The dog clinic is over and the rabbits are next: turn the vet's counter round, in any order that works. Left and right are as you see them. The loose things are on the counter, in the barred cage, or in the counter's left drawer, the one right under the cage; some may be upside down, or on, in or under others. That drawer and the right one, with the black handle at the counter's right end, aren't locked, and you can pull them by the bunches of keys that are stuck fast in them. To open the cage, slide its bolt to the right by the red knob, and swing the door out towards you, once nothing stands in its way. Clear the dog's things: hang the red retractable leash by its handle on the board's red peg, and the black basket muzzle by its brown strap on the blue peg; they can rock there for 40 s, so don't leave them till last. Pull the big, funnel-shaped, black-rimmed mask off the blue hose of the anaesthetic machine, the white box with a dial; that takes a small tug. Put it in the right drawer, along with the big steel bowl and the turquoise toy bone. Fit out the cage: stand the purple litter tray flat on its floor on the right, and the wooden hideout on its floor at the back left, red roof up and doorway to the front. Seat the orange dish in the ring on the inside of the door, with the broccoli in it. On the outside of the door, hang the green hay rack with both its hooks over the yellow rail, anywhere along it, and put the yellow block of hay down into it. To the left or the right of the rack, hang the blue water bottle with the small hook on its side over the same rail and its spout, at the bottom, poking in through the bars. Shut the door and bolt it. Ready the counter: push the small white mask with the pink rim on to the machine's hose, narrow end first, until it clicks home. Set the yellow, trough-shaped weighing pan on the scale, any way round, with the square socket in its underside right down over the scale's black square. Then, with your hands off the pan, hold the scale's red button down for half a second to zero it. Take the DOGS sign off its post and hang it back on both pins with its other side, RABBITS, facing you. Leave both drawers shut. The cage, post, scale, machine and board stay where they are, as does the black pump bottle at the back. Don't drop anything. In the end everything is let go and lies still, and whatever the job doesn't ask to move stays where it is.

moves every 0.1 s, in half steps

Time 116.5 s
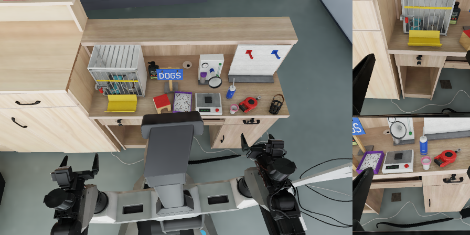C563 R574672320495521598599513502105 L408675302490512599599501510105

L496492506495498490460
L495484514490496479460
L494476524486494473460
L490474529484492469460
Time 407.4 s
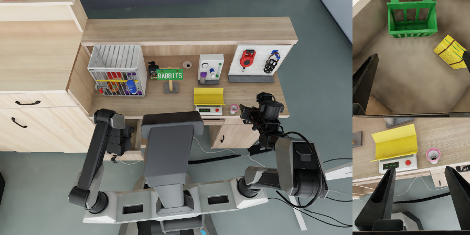C563 R574682357492555583596525492055 L409757356450564558575500566097

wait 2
L481520515500496502500
L464538529
L468532524
L470534526
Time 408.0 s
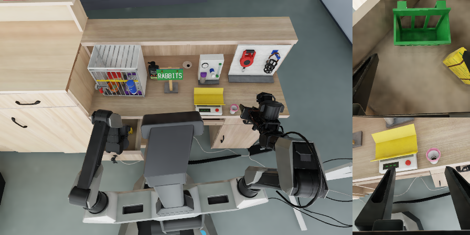C563 R574682357492555583596525492055 L403763360447564556573501568097

L469536534
L474532530500498498500
L474528522
L482524521
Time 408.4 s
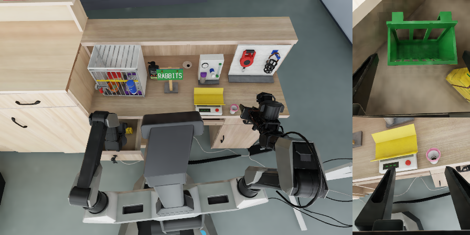C563 R574682357492555583596525492055 L399768366448564556573500568097

L489518515
L494508505500500502460
L500502502500502500460
L502502500500502500460
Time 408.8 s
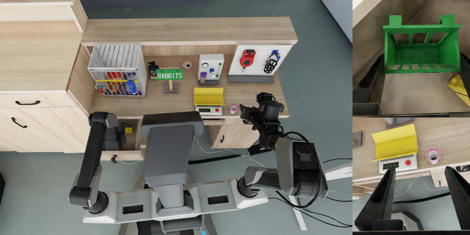C563 R574682357492555583596525492055 L398770367447564556573500568076

L502502500498500500460
L502500500498500500460
L502500500500502500460
L500476500
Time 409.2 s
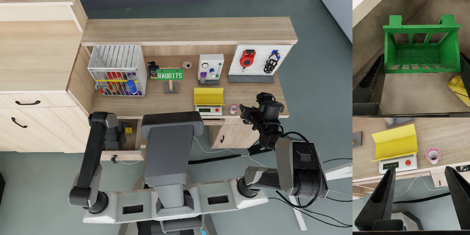C563 R574682357492555583596525492055 L398770367447564556573501568076

L500450500
L502458502
L502480504
hold
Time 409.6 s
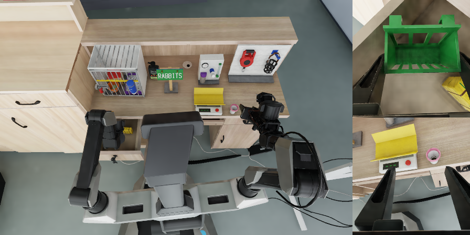C563 R574682357492555583596525492055 L398763367448563557573499568076

hold
hold
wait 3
L505468486498506502490
L510434475498514504490
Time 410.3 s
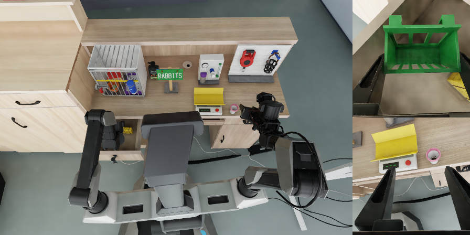C563 R574682357492555583596525492055 L397761364448565556575503566076

L518398479500522504490
L523384486500526504490
L528380506502530504490
L530380524502534502490
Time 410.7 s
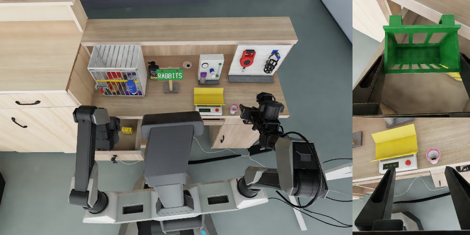C563 R574682357492555583596525492055 L402740363458565564586507550076

L532390551502536500490
L530398571504536498490
L528412595508532497490
L524422604508530497490
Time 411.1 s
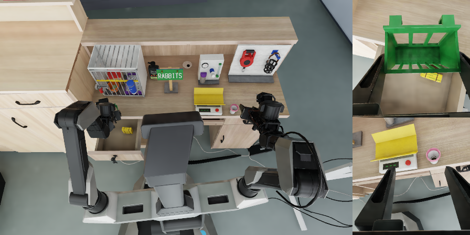C563 R574682357492555583596525492055 L410723376478565572597506525076

L518436596506524496490
L514448581504518496490
L511458567504516496490
L506466551504512498490
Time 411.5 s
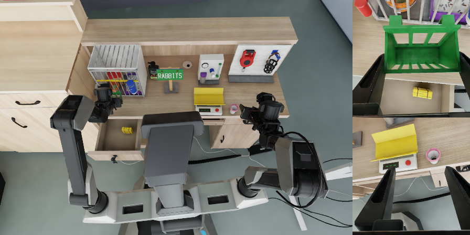C563 R574682357492555583596525492055 L413715390490565575599503511076

L505474541504510500490
L507478537502510498490
L505480533502508498490
L502484528502506500490
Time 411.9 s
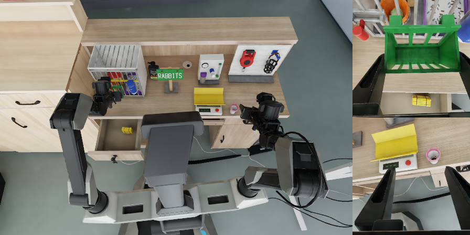C563 R574682357492555583596525492055 L415711396495564576600503505076

L502486522
L502488520502504498490
L503488518
L501490516502504500490
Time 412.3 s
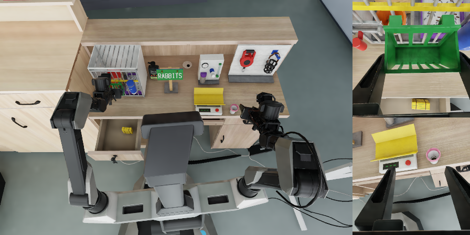C563 R574682357492555583596525492055 L416709399497564577600502502076

L503490516502506500490
L501492514
L499494510
L500496506
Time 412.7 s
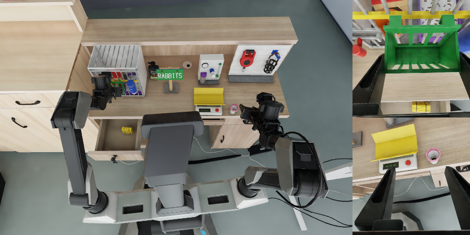C563 R574682357492555583596525492055 L416708401499564577600502500076

L500496504
L500496502
L500496502
L500498502
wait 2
L499498508
L501496516
L500498520
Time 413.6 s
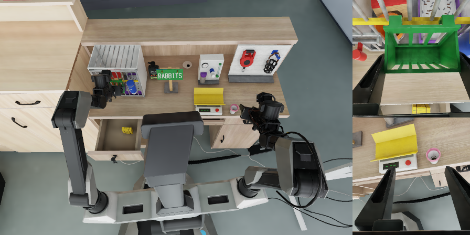C563 R574682357492555583596525492055 L416707403499564577600502500076

L501498518
L501500518
L501498518502502498490
L501498512
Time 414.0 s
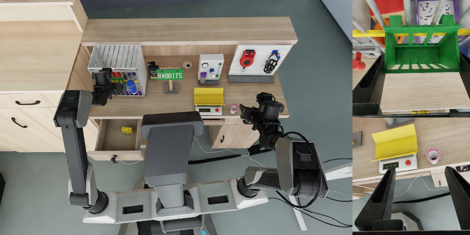C563 R574682357492555583596525492055 L416707406500563577600501499076

L498500504
L500506502
L500514500
L500510500
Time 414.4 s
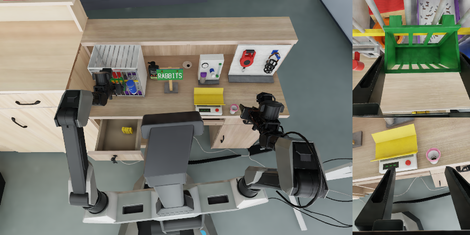C563 R574682357492555583596525492055 L416709407500564577600501499076

L500510500
L500512500
L498510502
L498510502
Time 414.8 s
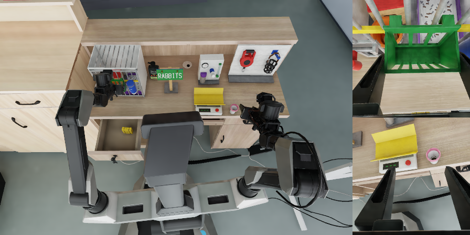C563 R574682357492555583596525492055 L416711407500564577600501499076

L498512500
L500510500
L500506502
hold
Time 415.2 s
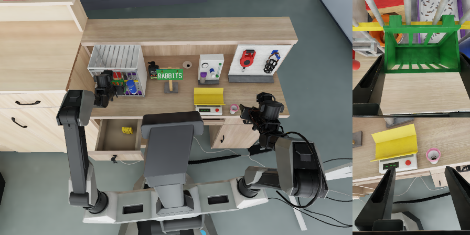C563 R574682357492555583596525492055 L416712407500564577600501499076

hold
hold
L500500500500498500514
L498500500500498500513
L500500500500500500510
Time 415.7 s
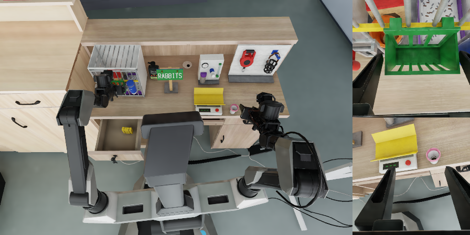C563 R574682357492555583596525492055 L416712407500563578600501499087

hold
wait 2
L500482476
L500462454
L501464436498500500493
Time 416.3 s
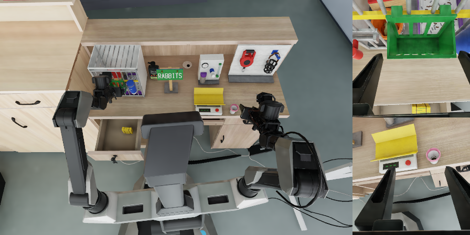C563 R574682357492555583596525492055 L416709401500564577600501499086

L502478430498500500493
L503496444
L502528454492502501500
L503548458490502501500
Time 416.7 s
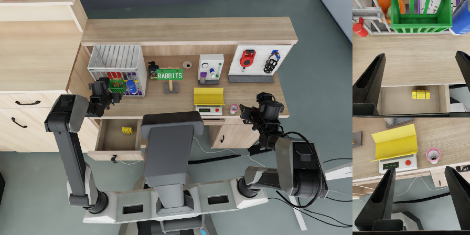C563 R574682357492555583596525492055 L415709391500566575600501499081

L506564452488504499500
L505548466492504499500
L505548466492502499500
L505554464492502499500
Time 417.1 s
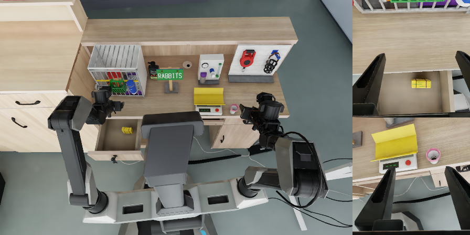C563 R574682357492555583596525492055 L416719384501570572600501498081

L508564454488504499500
L507550464490504499500
L507546468492504501500
L507554464492504499500
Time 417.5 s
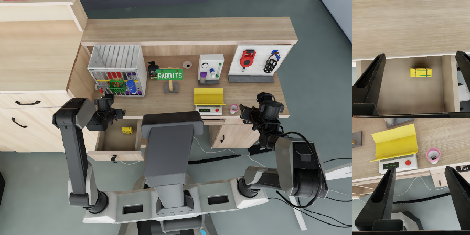C563 R574682357492555583596525492055 L417729378502573568600501496081

L508564454488504499500
L505550462488502499500
L505546466492502499500
L507552464492504499500
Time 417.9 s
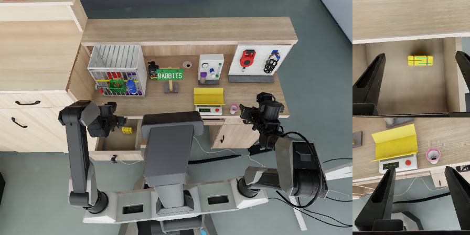C563 R574682357492555583596525492055 L417739371503577564600501495081

L508562456488504499500
L507548464490504499500
L506536474494502500500
L506532478494502500500
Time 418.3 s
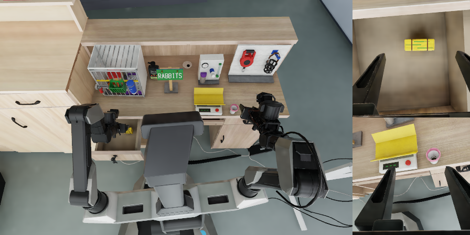C563 R574682357492555583596525492055 L418749365504581559600500494081

L506526480
L503524482496502500500
L503518484
L505516488496502500500
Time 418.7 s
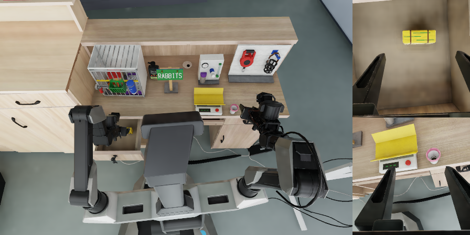C563 R574682357492555583596525492055 L418753363504582557600500494081

L505514488
L505512490
L503514490498502500500
L503512490
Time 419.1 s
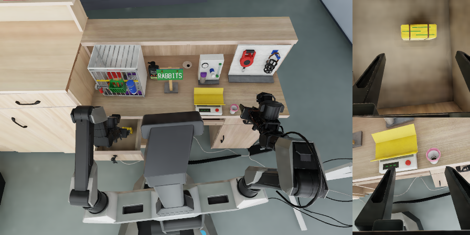C563 R574682357492555583596525492055 L418755361504583556600500493081

L502506494
L502500498
L504498500
L502500498
hold
L505524514
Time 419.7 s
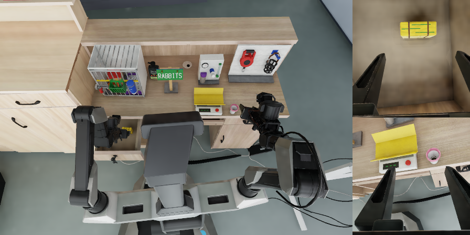C563 R574682357492555583596525492055 L418756360504583556600500493081

L507550533
L506542525
L504542522
L504544530
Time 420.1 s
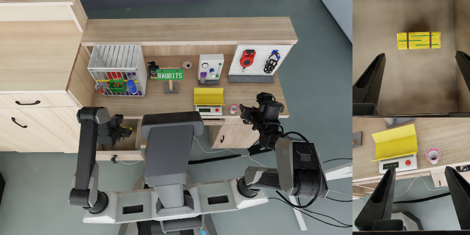C563 R574682357492555583596525492055 L419765366505583556600500492081

L504542526
L505538518
L502532520
L503522516
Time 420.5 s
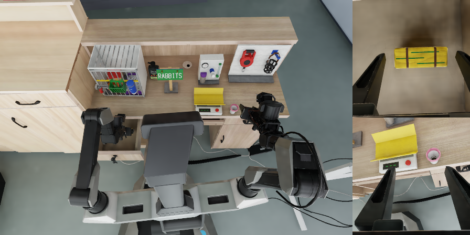C563 R574682357492555583596525492055 L420771370505583556600500492081

L502510506500498500460
L500504502500500500460
L500502500500500500460
L500502500500498500460
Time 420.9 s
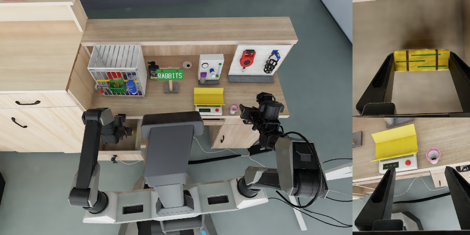C563 R574682357492555583596525492055 L420772371505583556600500492058

L500502500498500500460
L500502500498500500460
L500476500
L500452500
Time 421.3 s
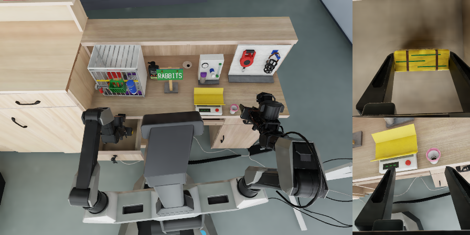C563 R574682357492555583596525492055 L420771370505584555600500492058

L500458502
L502478506
L500496500
hold
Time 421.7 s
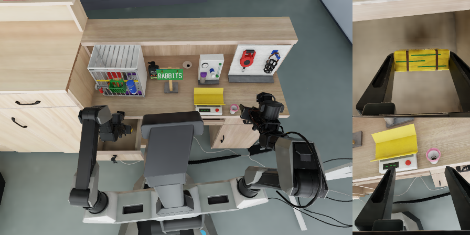C563 R574682357492555583596525492055 L420766371505583556600500492058

hold
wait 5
L506466496498500506490
L512432495497500514490
L521392512499502514490
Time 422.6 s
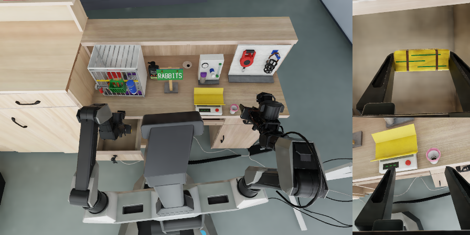C563 R574682357492555583596525492055 L421762369500585552600504493058

L520378520499502512490
L511374535501500510490
L506376545502500506490
L499380558504498500490
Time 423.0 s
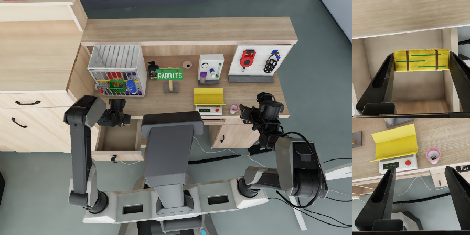C563 R574682357492555583596525492055 L423737374494587549599511492058

L495382566504498496490
L492386572504496494490
L490388573504496494490
L486388575504496494490
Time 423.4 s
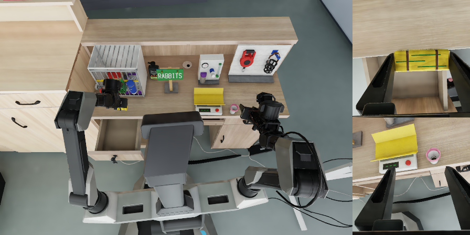C563 R574682357492555583596525492055 L423716385496588548599508493058

L486388573504496494490
L484398575506496495490
L484410577509496493490
L481452563510496495490
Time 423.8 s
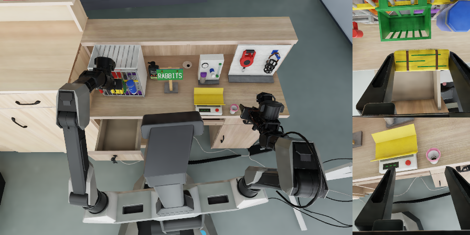C563 R574682357492555583596525492055 L420698398499586551600505495058

L482482549510498495490
L485498533506498496490
L486498527506498498490
L490496521506500498490
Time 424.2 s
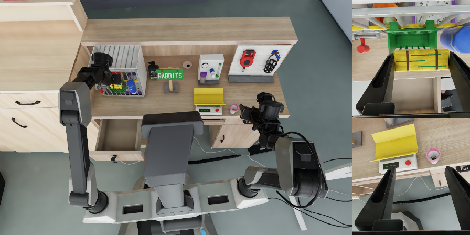C563 R574682357492555583596525492055 L418698404500584554600502496058

L490494519506500496490
L490494519
L490494519
L491496517504500498490
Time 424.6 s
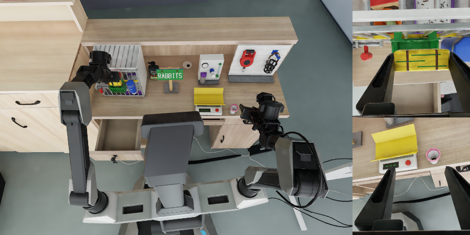C563 R574682357492555583596525492055 L417696407501583556600501497058

L493498513
L493498507
L496496506
L498496504
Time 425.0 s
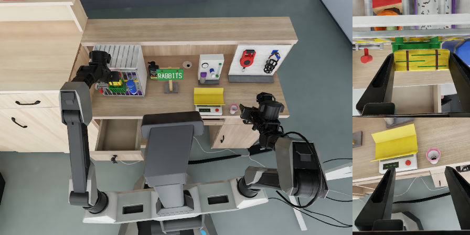C563 R574682357492555583596525492055 L417697408501582557600500497058

L498496504
L498496502
L498498502
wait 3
L498512500502500500490
L498526500
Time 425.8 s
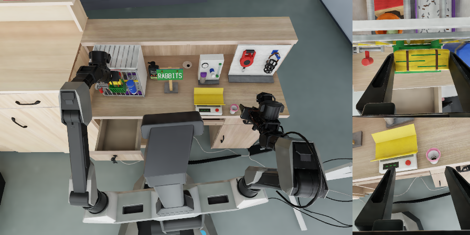C563 R574682357492555583596525492055 L416698409502582558600500497058

L498536496500498498490
L500534496
L500522496
L500518498
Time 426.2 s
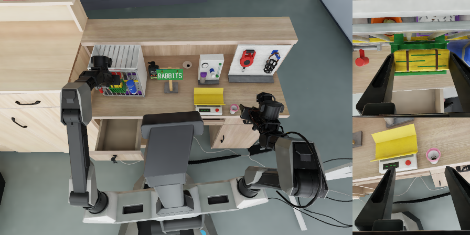C563 R574682357492555583596525492055 L416703409502582558600500497058

L500516502
L500518500502500500490
L500512500
L500516498
